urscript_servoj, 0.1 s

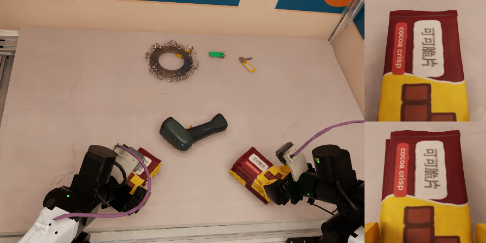R joints 29 25 12 -31 -5 -7, 173 -194 74, 58 42 -70, 61 -80 2, 66. L joints -27 34 9 -18 11 9, 183 176 62, 55 -49 -67, -66 -75 2, 92. Camera -239 205 887, 58 -18 -80, -10 -98 14
servoj([0.5053, 0.4326, 0.2170, -0.5471, -0.0888, -0.1255]) # right
rq_move(75) # right
servoj([-0.4772, 0.5981, 0.1621, -0.3148, 0.1857, 0.1495]) # left
rq_move(1) # left

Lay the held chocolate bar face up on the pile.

servoj([0.5086, 0.4343, 0.2146, -0.5432, -0.1239, -0.1336]) # right
rq_move(187) # right
servoj([-0.4909, 0.6165, 0.1536, -0.2756, 0.1591, 0.1349]) # left
rq_move(0) # left
